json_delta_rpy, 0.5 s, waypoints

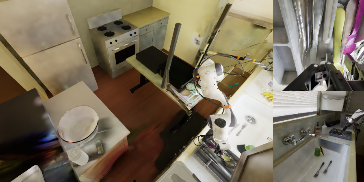R 508 -544 246, 47 1 -88, -3 100 -1, 29. Camera 283 -1214 1348, -49 39 -78, 63 78 0

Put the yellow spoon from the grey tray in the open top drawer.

{"arm": {"position": {"x": 2.1, "y": -0.3, "z": -11.7}, "rotation": {"roll": 0.5, "pitch": 1.3, "yaw": 0.4}, "grip": 0.32}}
